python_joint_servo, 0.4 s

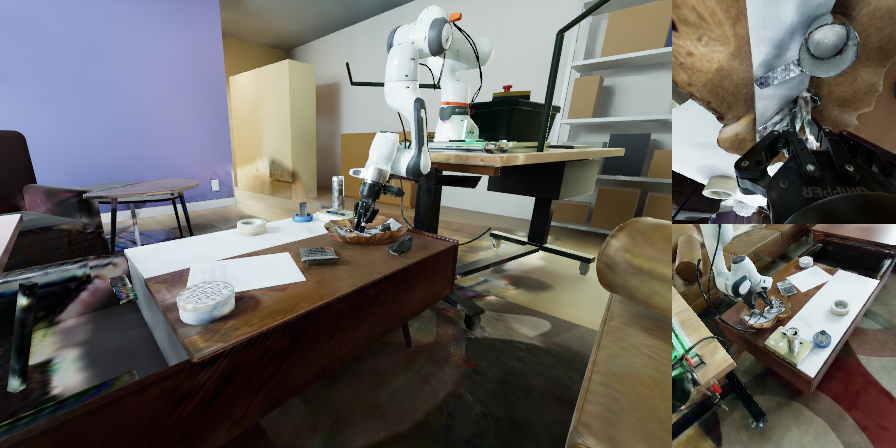R joints 16 77 -5 -108 5 202 19, 526 71 45, 29 -4 -96, 14 99 0, 30. Camera 1119 895 330, -50 -83 -26, -86 51 0
arm.servo_j([0.280, 1.349, -0.084, -1.890, 0.081, 3.534, 0.332])
arm.gripper.move(0.030)

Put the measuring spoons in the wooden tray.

arm.servo_j([0.270, 1.345, -0.075, -1.897, 0.085, 3.555, 0.312])
arm.gripper.move(0.000)
